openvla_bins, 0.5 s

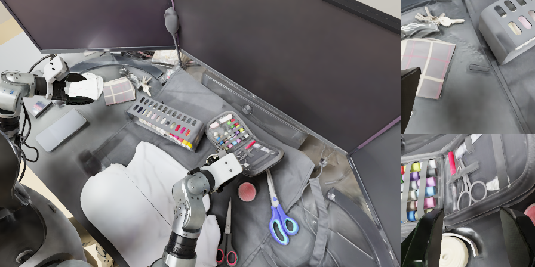R 81 85 683, 63 -23 74, 49 86 -15, 37. L -333 -128 748, 73 -4 68, 44 79 -42, 82. Camera 781, -1 -46 -89

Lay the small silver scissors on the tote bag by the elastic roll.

130 118 135 70 143 89 119 128 128 128 128 128 128 255
